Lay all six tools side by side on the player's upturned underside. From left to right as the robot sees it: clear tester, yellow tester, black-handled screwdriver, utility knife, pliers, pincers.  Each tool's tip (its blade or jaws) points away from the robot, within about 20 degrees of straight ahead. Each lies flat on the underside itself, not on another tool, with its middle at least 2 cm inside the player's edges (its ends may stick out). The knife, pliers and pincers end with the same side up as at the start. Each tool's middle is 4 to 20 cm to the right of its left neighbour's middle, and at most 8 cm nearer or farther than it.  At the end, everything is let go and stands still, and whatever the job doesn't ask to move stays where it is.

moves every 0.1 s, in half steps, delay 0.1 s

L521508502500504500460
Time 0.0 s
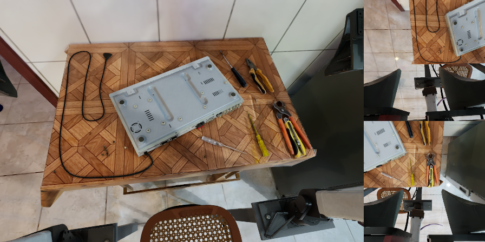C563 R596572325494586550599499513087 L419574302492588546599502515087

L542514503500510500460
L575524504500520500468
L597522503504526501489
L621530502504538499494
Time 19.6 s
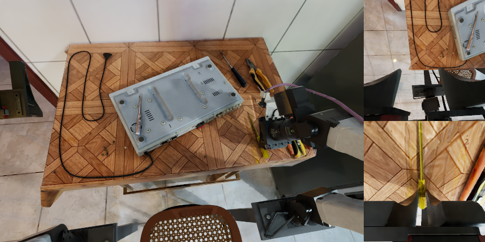C563 R580646307495594532598499518016 L420593301494587548599499514086

R499496504
R497496505
R497496505
R499496504
R499498504
R499498504
R499498504
R499498504
R499498504
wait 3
R500478502
R500458502
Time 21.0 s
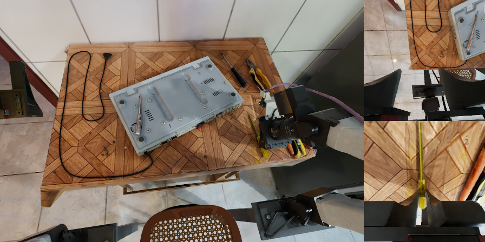C563 R580646307495595532598499518016 L420593301494587548599499514086

R495424503
R489400506
R447396518509500504490
R407408523509500504490
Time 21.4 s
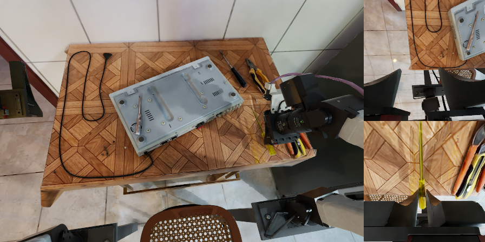C563 R578634307495595530598499519016 L420593301494587548599499514086

R374444524504506501490
R365478522500512498490
R363500520497516497490
R363504520499518496490
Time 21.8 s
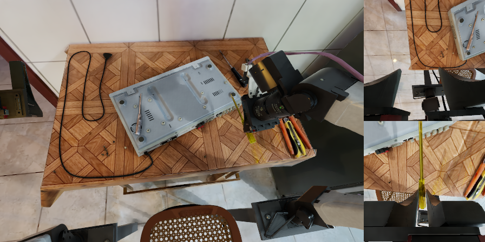C563 R556624312491594532597501524016 L420593301494587548599499514086

R362502524502518498490
R362502524502518498490
R362502524503518497490
R358502525503516497490
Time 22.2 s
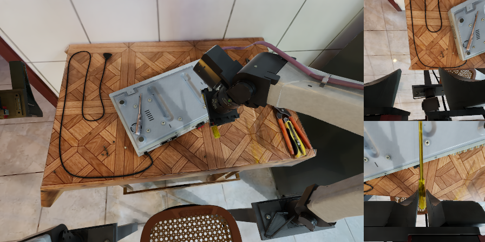C563 R530624315492595531598501521016 L420593301494587548599499514086

R358506525503514497490
R359508527503512497490
R379516525503510497490
R392522522505510497490
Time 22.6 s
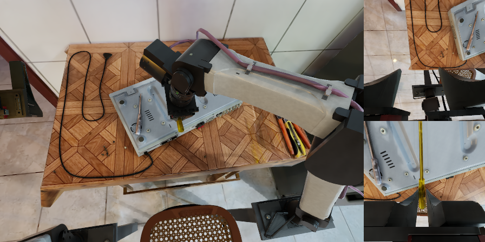C563 R501624320494595531598501517016 L420593301494587548599499514086

R426534516505508497490
R444542514505506497490
R475546508503506493490
R493546504503504493490
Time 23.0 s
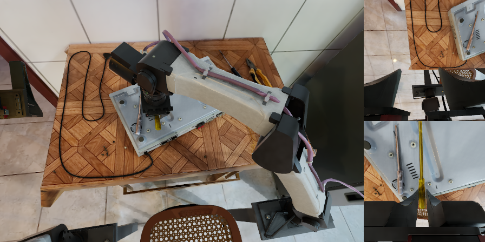C563 R490629322493594532599502515016 L420593301494587548599499514086

R504542501503504493490
R508540498503502493490
R515538495500502490490
R513532495500502492490
